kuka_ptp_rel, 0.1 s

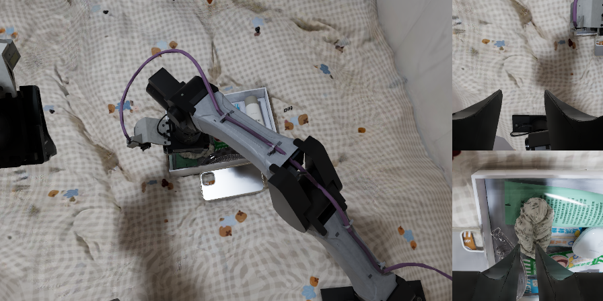R joints 42 146 131 -66 -12 -52, 375 87 41, -2 26 -97, 100 8 0, 16. L joints 12 86 113 -88 6 11, 278 305 341, 49 0 -87, -1 -100 -1, 47. Camera 67 27 810, 36 -2 -93, -9 -100 -2

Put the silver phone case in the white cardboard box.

R: PTP_REL {A1 0.65, A2 -5.21, A3 -7.36, A4 0.71, A5 0.80, A6 0.77}
R: GRIP(15.0)
L: GRIP(46.3)
